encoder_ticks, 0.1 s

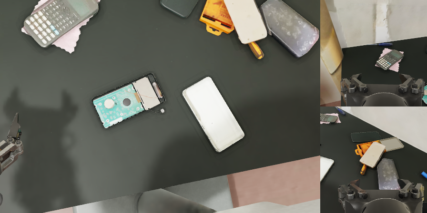R joints 32 -40 -96 129 39 -16 -23, 297 -357 177, 60 31 -73, 58 -80 13, 89. L joints 117 -70 -73 -136 -24 34 32, 289 335 215, 78 -21 -60, -24 -97 2, 89. Camera 178 173 858, 12 -18 -98, -18 -97 16
2408,1597,953,3510,2487,1867,1781,89,3382,1253,1223,500,1770,2437,2408,89

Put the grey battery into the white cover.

2352,1741,1006,3450,2468,1887,1733,89,3382,1253,1223,500,1770,2437,2408,89
